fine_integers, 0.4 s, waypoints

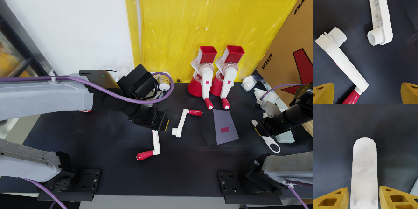R 186 -422 45, 16 4 -99, 33 -94 1, 27. L 165 17 123, 11 -48 -87, -44 -81 39, 62. Camera -82 9 553, 61 1 -79, 1 -100 0
18617,-42173,4540,-30707,-5220,-2660,2723,16487,1703,12329,26024,-5612,2974,6174

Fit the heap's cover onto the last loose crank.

19417,-36505,9912,-30115,-3046,-4113,2232,16984,-92,14736,23206,-8081,5202,6190
